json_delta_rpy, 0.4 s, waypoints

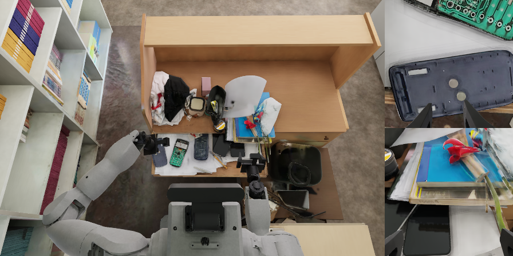R 436 -253 116, 92 -2 -40, -2 -100 0, 90. L 486 229 69, 10 -24 -97, -99 -9 -8, 28. Camera 57 27 1351, 39 1 -92, 0 -100 -1

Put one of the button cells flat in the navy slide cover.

{"right": {"position": {"x": 0.0, "y": 0.1, "z": 0.0}, "grip": 0.99}, "left": {"position": {"x": -4.4, "y": -9.2, "z": -52.0}, "rotation": {"roll": 2.2, "pitch": 0.5, "yaw": -4.6}}}
